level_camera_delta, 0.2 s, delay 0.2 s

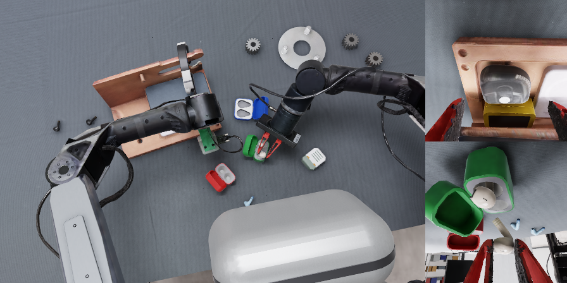R 130 956 212, -34 76 -55, 85 0 -53, 16. L -38 954 306, -9 96 25, -95 0 -32, 68. Camera 1024, 0 97 25, 100 0 0

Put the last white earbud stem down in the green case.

R500503502500502500484 L500500500500500500499
